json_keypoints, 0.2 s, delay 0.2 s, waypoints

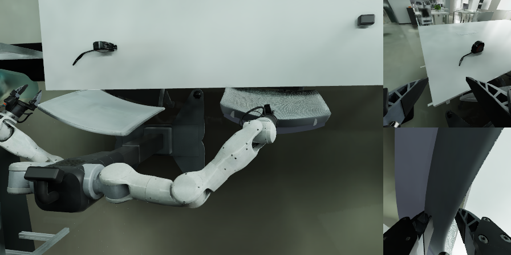R 223 -789 162, 11 -29 -95, 99 6 9, 29. L 360 397 148, 76 -33 -56, -39 -92 2, 80. Camera 322 -642 1306, -12 18 -98, -1 -98 -18
{"right": {"points": [209.9, -754.5, 276.7, 198.7, -790.5, 160.2, 246.9, -787.6, 164.8]}, "left": {"points": [268.8, 436.7, 215.5, 340.5, 351.2, 149.0, 379.3, 442.9, 147.4]}}

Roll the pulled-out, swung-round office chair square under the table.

{"right": {"points": [217.8, -757.5, 278.4, 225.6, -790.6, 162.9, 245.4, -789.1, 165.5]}}
